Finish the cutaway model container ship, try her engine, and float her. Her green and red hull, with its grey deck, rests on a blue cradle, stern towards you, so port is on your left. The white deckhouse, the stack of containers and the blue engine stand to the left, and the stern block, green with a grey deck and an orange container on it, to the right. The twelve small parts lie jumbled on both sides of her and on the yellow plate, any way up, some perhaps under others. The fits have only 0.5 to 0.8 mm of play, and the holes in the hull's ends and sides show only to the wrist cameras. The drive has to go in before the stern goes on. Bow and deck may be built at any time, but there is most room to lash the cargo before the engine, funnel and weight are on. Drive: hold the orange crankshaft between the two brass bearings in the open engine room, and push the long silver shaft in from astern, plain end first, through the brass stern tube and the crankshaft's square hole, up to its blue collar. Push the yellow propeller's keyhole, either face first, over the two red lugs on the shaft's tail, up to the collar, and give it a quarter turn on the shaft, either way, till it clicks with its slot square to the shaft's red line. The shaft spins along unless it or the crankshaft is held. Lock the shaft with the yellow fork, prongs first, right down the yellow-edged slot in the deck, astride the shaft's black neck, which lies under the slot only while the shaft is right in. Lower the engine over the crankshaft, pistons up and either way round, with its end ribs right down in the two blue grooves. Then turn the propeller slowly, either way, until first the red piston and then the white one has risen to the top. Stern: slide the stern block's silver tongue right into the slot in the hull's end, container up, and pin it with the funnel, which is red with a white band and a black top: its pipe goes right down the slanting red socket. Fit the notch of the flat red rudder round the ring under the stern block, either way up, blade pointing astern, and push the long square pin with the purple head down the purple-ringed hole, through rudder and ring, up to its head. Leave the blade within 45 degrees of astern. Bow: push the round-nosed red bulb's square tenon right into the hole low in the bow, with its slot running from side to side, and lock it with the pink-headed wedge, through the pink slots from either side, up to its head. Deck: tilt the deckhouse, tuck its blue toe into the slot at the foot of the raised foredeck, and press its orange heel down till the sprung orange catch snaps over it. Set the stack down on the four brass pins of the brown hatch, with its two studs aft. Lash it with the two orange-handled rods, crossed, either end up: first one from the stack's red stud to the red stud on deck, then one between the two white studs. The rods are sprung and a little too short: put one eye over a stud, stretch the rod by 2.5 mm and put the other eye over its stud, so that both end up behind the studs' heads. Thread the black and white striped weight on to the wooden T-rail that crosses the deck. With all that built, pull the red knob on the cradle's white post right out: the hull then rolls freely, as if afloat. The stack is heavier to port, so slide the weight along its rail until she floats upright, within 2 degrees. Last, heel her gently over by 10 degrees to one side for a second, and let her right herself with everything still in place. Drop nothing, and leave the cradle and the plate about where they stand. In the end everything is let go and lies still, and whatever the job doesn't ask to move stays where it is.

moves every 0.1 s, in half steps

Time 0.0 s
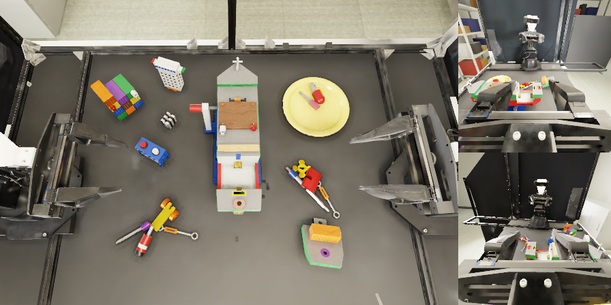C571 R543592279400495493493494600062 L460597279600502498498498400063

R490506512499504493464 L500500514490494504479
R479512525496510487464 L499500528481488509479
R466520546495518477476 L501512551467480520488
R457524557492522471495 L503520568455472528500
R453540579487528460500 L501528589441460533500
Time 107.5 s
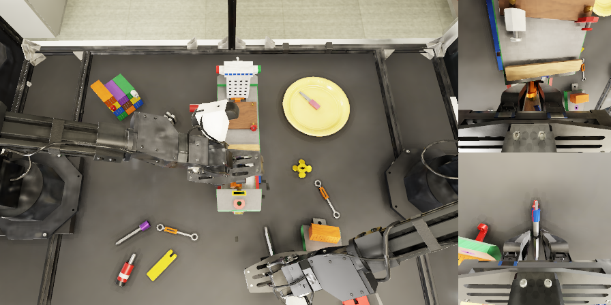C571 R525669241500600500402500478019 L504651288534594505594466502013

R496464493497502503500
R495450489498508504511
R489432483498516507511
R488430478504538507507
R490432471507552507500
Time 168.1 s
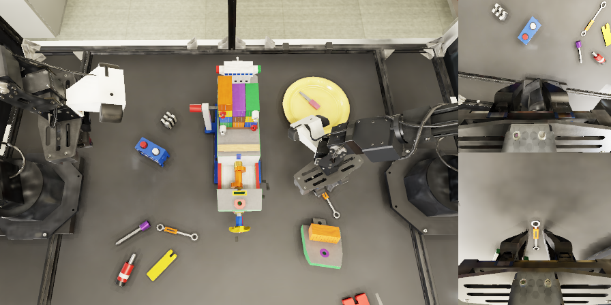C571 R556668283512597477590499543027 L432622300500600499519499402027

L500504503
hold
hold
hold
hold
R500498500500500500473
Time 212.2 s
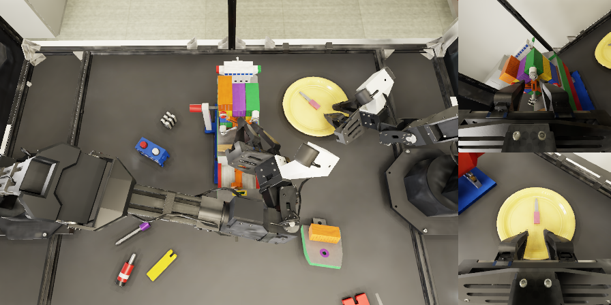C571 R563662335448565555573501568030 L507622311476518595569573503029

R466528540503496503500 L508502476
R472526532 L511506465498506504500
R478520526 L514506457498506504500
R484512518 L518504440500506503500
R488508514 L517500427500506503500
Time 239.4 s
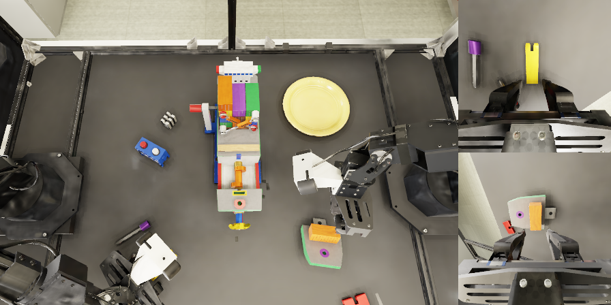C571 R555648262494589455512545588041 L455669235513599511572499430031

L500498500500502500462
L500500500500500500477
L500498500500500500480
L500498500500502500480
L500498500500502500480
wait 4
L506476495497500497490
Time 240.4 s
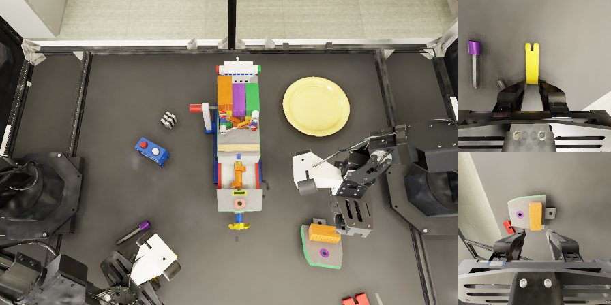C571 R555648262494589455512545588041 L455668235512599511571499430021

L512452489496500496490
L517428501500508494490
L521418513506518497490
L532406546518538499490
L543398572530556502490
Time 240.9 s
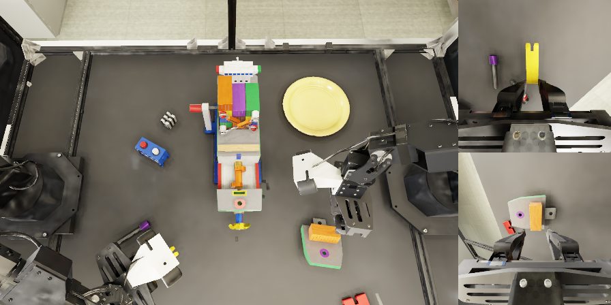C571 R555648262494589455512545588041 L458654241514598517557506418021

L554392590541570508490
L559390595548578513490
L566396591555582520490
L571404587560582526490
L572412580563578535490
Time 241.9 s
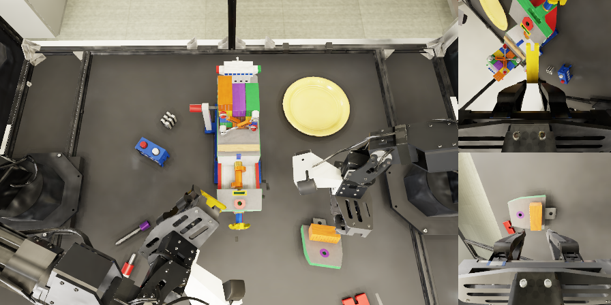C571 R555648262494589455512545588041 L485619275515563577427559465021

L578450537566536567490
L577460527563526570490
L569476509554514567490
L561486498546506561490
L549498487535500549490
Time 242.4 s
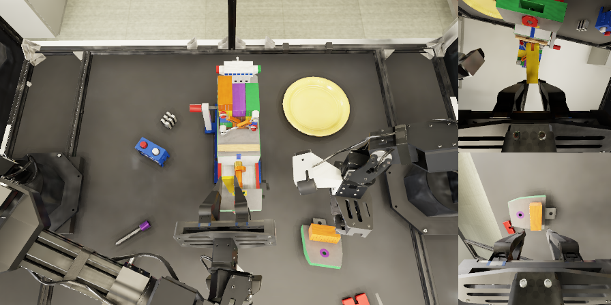C571 R555648262494589455512545588041 L499615279503530595401515498021

L542508483528496539490
L526514490518496522490
L514518495510498510490
L507506499
L506496500
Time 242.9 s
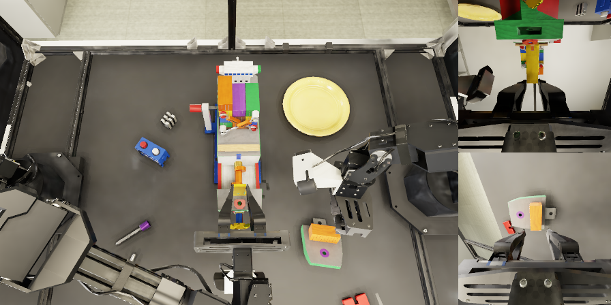C571 R555648262494589455512545588041 L503620277497520598400497497021

L503490500
L504488499
L503490500
L504490499
L503492500
L501494501
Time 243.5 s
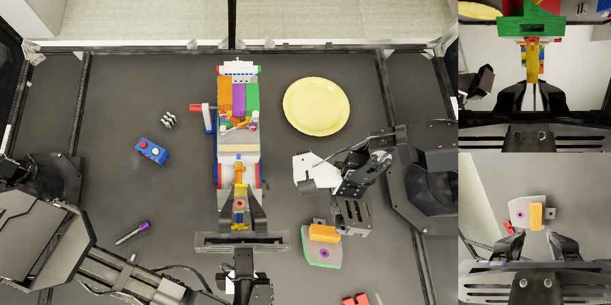C571 R555648262494589455512545588041 L504619277497520598400499497021

hold
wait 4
L500502500504498499490
L500506500
L500510500
L500512500
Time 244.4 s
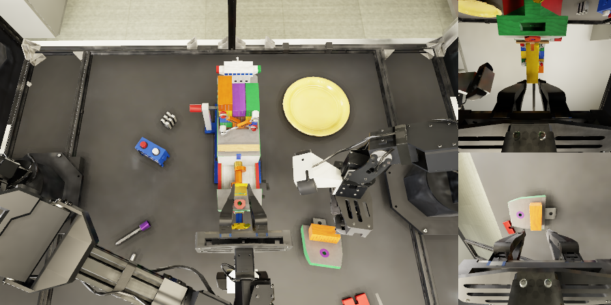C571 R555648262494589455512545588041 L504618277497518598400500497021

L500510500
L499508501
L499508501
L500508500
L500508500
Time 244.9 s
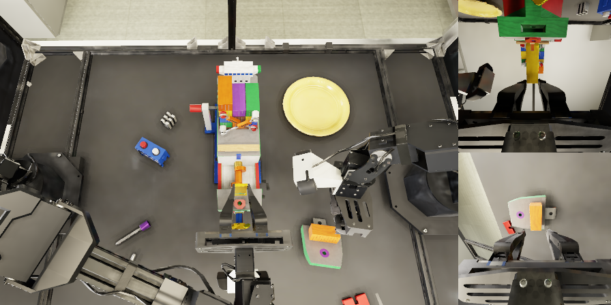C571 R555648262494589455512545588041 L504619277496518598400500496021

L499508499
L499508501
L499506499
L499506499
L499506499
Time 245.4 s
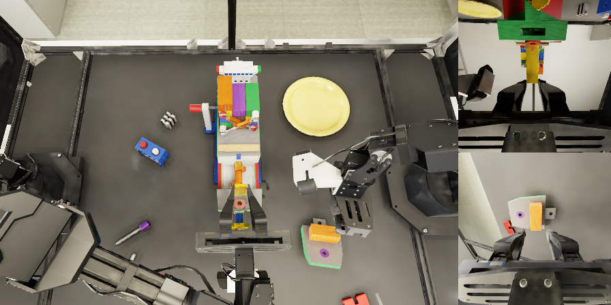C571 R555648262494589455512545588041 L504620277496518598400500496021

L500506500
L500506497
L500506497
L500504500
L500504497
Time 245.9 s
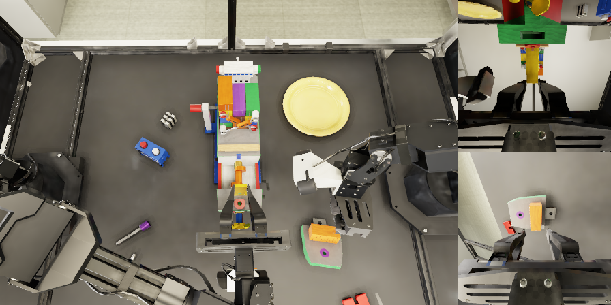C571 R555648262494589455512545588041 L504621277496518598400500496021

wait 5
L500508497
L500514497501502499490
L500520494
L499520496
L502522496
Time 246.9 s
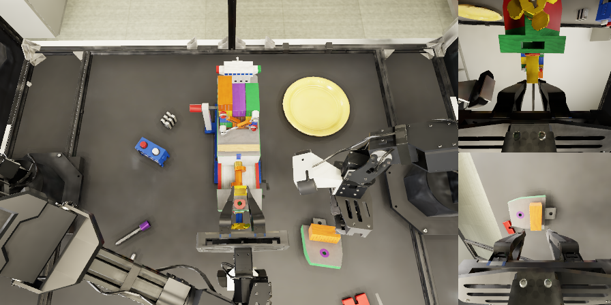C571 R555648262494589455512545588041 L504624277497517598400500496021

L500520497
L500520497
L500520494
L500520497
L500520497
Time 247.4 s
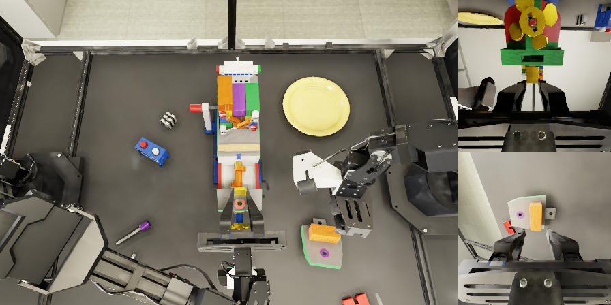C571 R555648262494589455512545588041 L504628277497517598400500497021

L500516497
L500512494
L500510494
L500512494
L500512497
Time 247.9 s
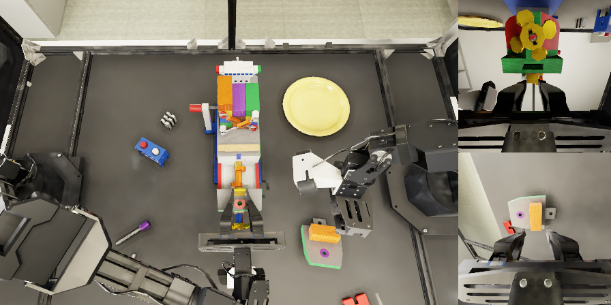C571 R555648262494589455512545588041 L504631277497517598400500497021

L500510497
L500510497
L502510496
L500510497
L500510497
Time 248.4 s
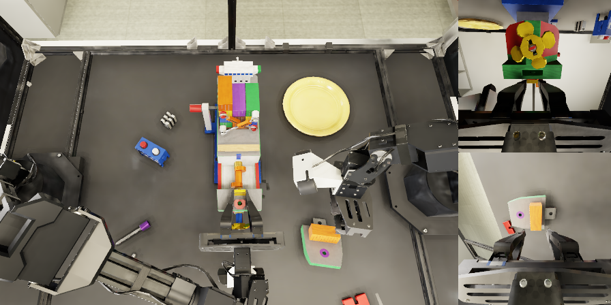C571 R555648262494589455512545588041 L504633277497517598400500497021

L500508497
L500510497
L500506500
hold
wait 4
R497484514504502502500 L500498497500500500514
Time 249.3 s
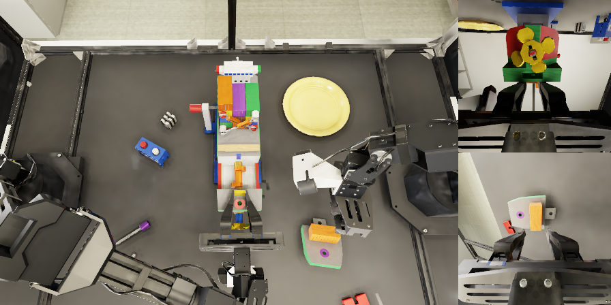C571 R555647263494589455512545588041 L504634277497517599400500497022

R496468528510504505500 L499494493500500500511
R507452548517506503500 L500494494500500500509
R518446566523508501500 L500494494
R526448574524510497500 L499492484
R530452576526510495500 L499490473501502501500
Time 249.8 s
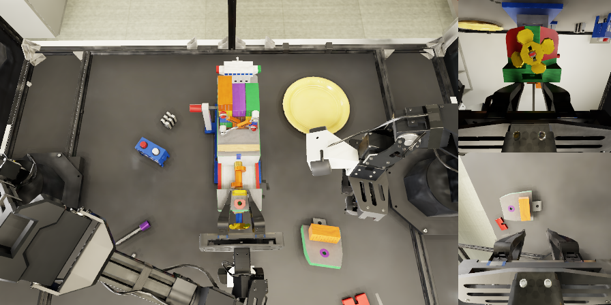C571 R558638273494595468516533593041 L504635277497517599400500497031

R526476560521508494500 L501488458
R525500545514506492500 L502486446
R513506526509504495500 L487462454490494493517
R508504512 L471440469481484485517
R505504506 L440428518467468479510
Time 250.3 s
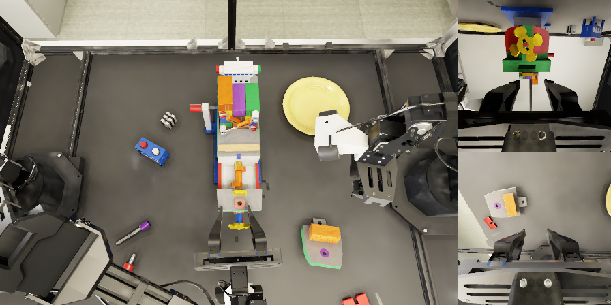C571 R561636280496597477519524595041 L500632269492523597400502491047

R506504503 L417420555456456470500
R506504503 L397436583447446467500
R506504503 L388460597442440467500
R504504502 L384486592439440467500
R504504502 L384504584437440465500
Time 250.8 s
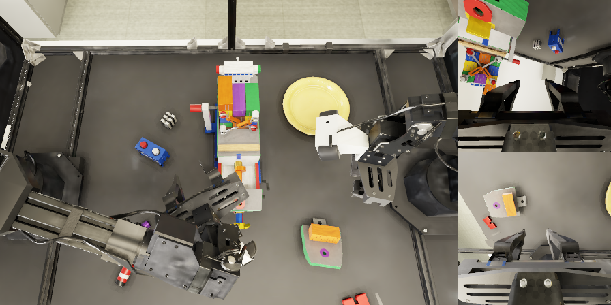C571 R562637280496597477520524595041 L478624287467563571416514448048

L388528577440444465500
L394546574443446466500
L410560562450454470500
L426566553457460474500
L444568536467470482500
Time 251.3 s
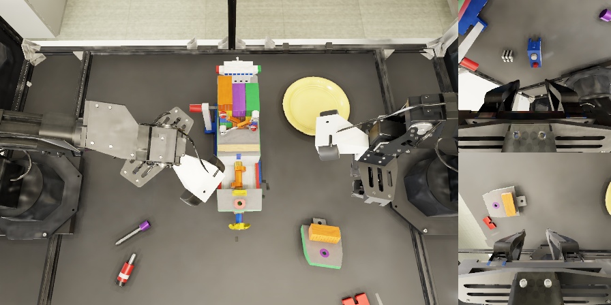C571 R562637280496597477520523595041 L457636302465590528443504418048

L455568528475478488500
L474552516483488491500
L488536511489492491500
L498516504495498494500
L501504501
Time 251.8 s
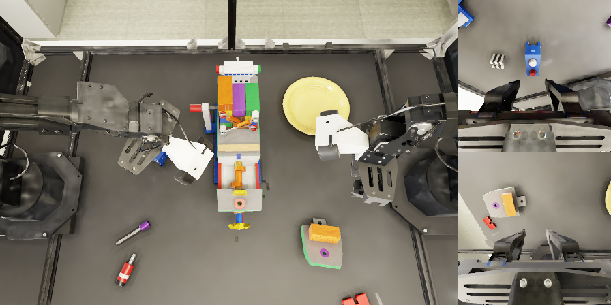C571 R562637280496597477520523595041 L452645306469594516452499412048

hold
hold
hold
hold
hold
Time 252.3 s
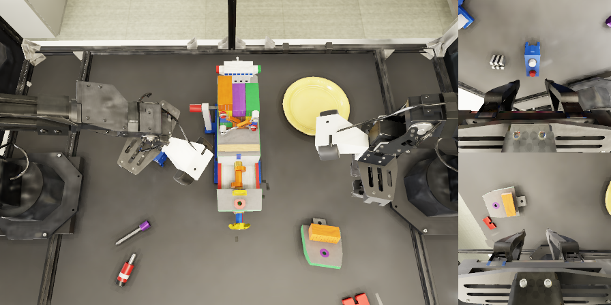C571 R562637280496597477520523595041 L452645306469594516451499413048

hold
L503522497
L503542494500500503500
L496558501
L486562508
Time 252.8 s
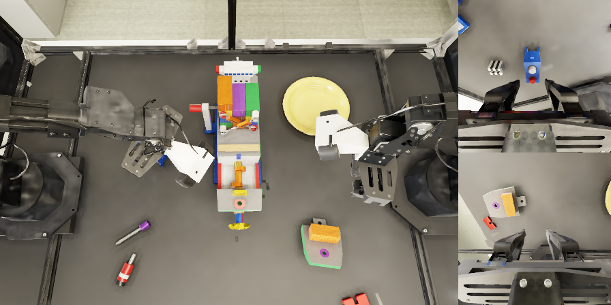C571 R562637280496597477520523595041 L452651306469594516450498413048

L486550508
L487536509
L491524505
L493518501501498501500
L494514500
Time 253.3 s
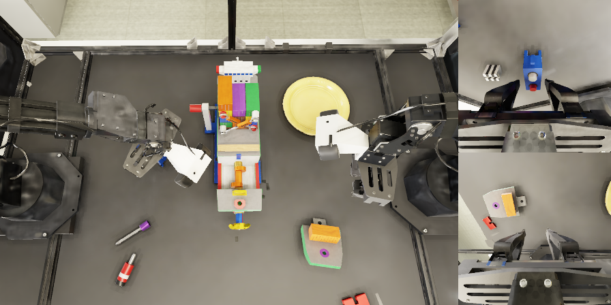C571 R562637280496597477520523595041 L451656307470594516450499413048

L494514500
L496510501
L494510500
L496508501
L497508500
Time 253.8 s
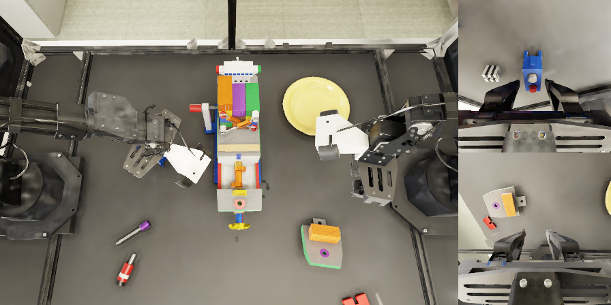C571 R562637280496597477520523595041 L451657307470594516450499413048

L496506501
L499504501
hold
hold
hold
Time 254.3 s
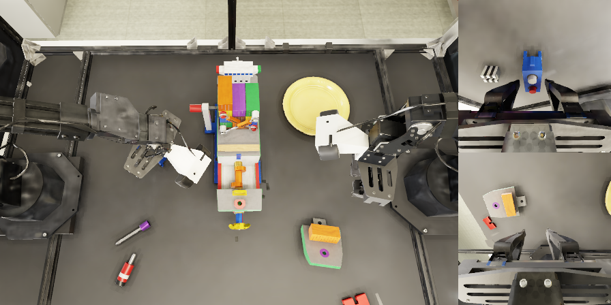C571 R562637280496597477520523595041 L450658307469594516451499413048

hold
L500500500500500497460
L500500500499500499460
L500498500499500499466
L500498500500500500470
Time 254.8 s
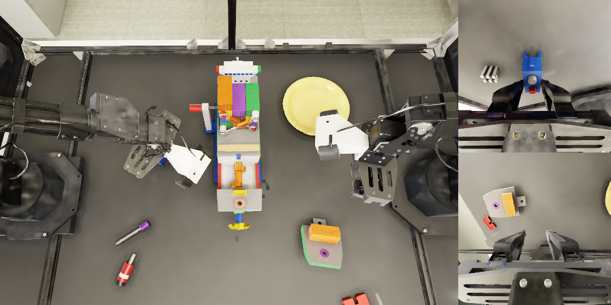C571 R562637280496597477520523595041 L450658307469594516451499413032

L500498500501500499470
L500500500500500500470
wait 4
L507476502500502497490
L514454500499502493490
L520428495499506493490
L529414490500512494490
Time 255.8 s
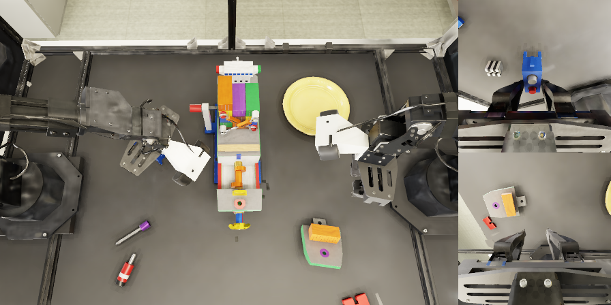C571 R562637280496597477520523595041 L451651307470594516450499413032

L549394482502524496490
L566380474502536496490
L588378465503548497490
L599384459501554499490
L610398454501562499490
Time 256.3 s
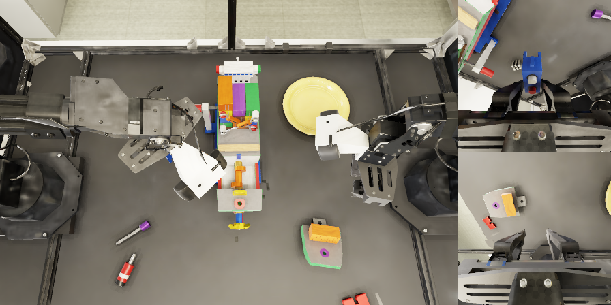C571 R562637280496597477520524595041 L466628302476594524426499433032

L622408452501566499490
L629426448503570497490
L632440445503572497490
L625468449502566496490
L615492450502560496490
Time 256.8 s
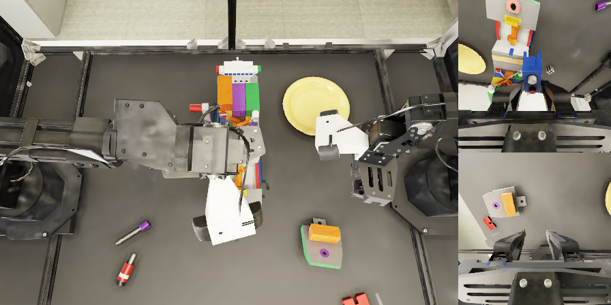C571 R562637280496597477520524595041 L492617292491594533402498478032

L590512465503546494490
L570524475503534494490
L543526484502520496490
L523526489500512497490
L513512488500508497490
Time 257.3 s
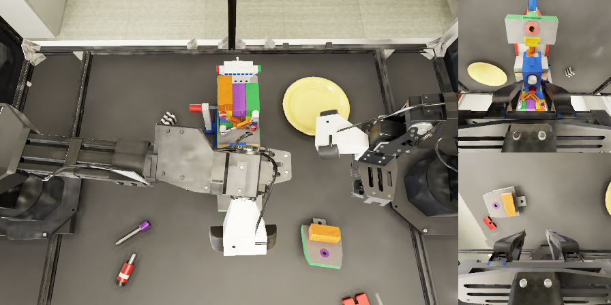C571 R562637280496597477520524595041 L503624290498594535400499496032

L506504489
L503498489
L502498490
L502498490
L502496490
L502494490
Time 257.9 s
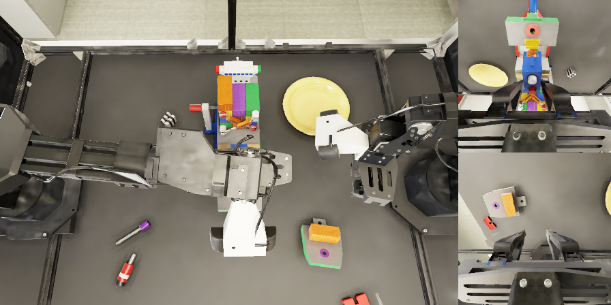C571 R562637280496597477520524595041 L503624289498594535400499498032

L502496493
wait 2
L500496500
hold
L500502500
L500506500
L500508500
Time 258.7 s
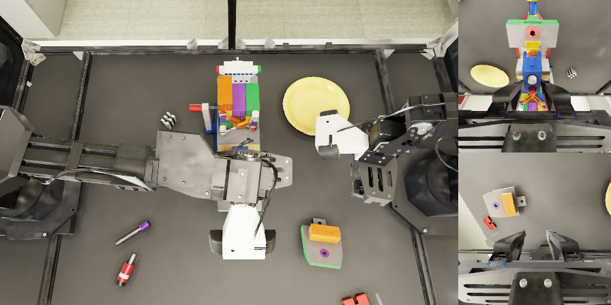C571 R562637280496597477520524595041 L504624288499594535400499499032

L500510500
L500512500
L499516499
L499518499
L499518499
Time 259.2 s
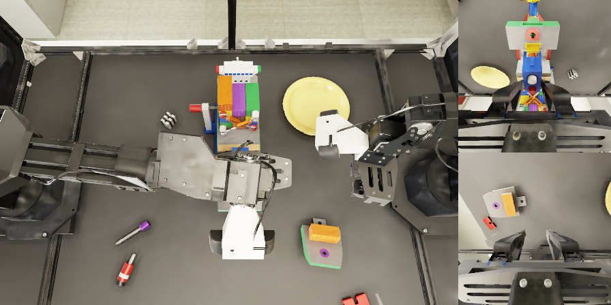C571 R562637280496597477520524595041 L504626288500594535400500500032

L499518499
L497518497
L497520497
L497518500
L499516499
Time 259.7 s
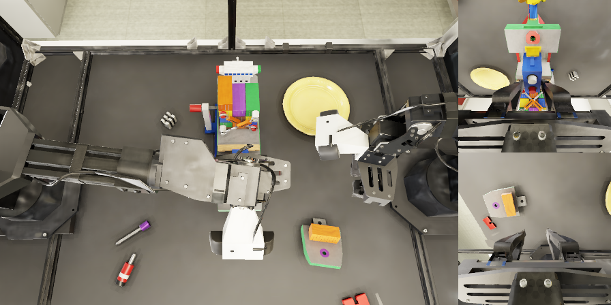C571 R562637280496597477520524595041 L504628288500594535400500500032

L497516500
L499514499
L497512500
L497508500
L497508500
L499506501
L499508499
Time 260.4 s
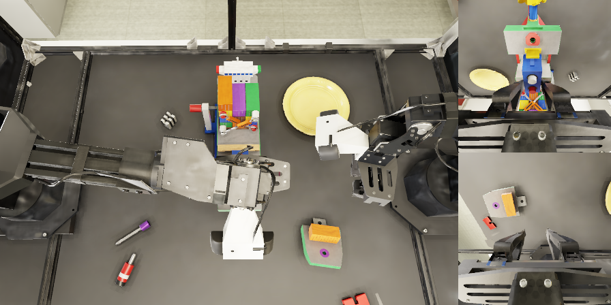C571 R562637280496597477520524595041 L504630288499594535400500499032

L497508500
L499506499
L500504500
L499504501
L500504500
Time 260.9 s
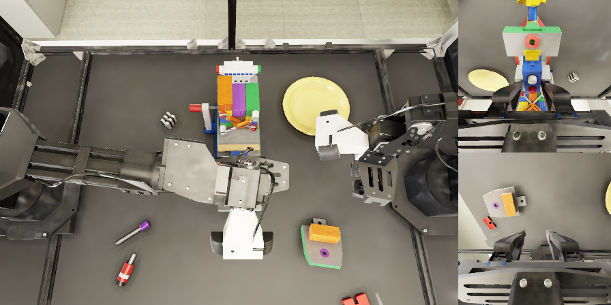C571 R562637280496597477520524595041 L504631288499594535400499499032

L500504500
L500504500
L500506500
L499506499
L497506500
